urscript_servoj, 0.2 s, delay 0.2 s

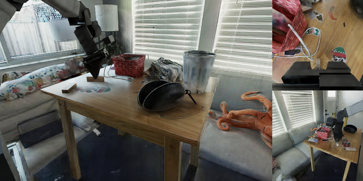R joints 26 130 107 -58 23 68, 424 173 27, 28 -30 -91, -70 -72 2, 12. Camera 105 -440 244, 62 67 -40, 73 -68 -1
servoj([0.4516, 2.2745, 1.8592, -1.0167, 0.4047, 1.1922])
rq_move(213)

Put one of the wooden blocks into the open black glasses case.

servoj([0.4012, 2.1238, 1.8741, -1.1350, 0.3876, 1.0471])
rq_move(255)
